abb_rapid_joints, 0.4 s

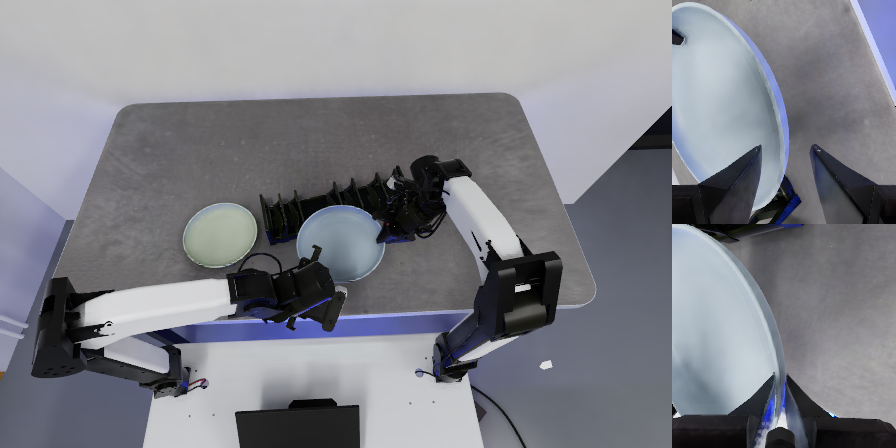R joints 9 88 72 -71 -34 4, 257 -166 143, -6 56 -83, 6 -82 -56, 5. L joints -76 84 65 -42 -27 50, 161 -19 157, 52 -32 -79, -70 38 -61, 33. Camera -123 -50 870, 51 -2 -86, -5 -100 0
T_ROB_R: MoveAbsJ [9.5,87.8,71.8,-70.5,-34.4,3.9], vmax, fine, tool0;
T_ROB_R: g_MoveTo 4.6;
T_ROB_L: MoveAbsJ [-75.5,83.8,65.1,-42.1,-26.6,50.2], vmax, fine, tool0;
T_ROB_L: g_MoveTo 33.2;

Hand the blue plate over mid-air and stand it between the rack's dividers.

T_ROB_R: g_MoveTo 0.0;
T_ROB_L: MoveAbsJ [-72.7,85.2,61.8,-33.8,-23.3,53.0], vmax, fine, tool0;
T_ROB_L: g_MoveTo 0.0;
